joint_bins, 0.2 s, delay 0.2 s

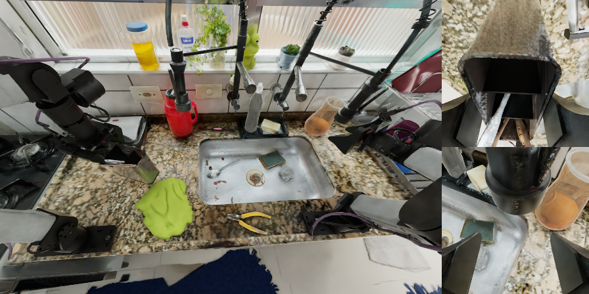R joints -50 59 26 -1 -70 -37, 265 -479 161, 90 39 -19, 41 -91 7, 86. L joints -19 80 70 -79 -2 -89, 206 296 161, 3 2 -100, 94 -34 2, 64. Camera -83 0 561, 60 -7 -79, -7 -100 3

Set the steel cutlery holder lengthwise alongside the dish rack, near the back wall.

146 100 114 127 137 143 255 117 128 126 130 125 126 66
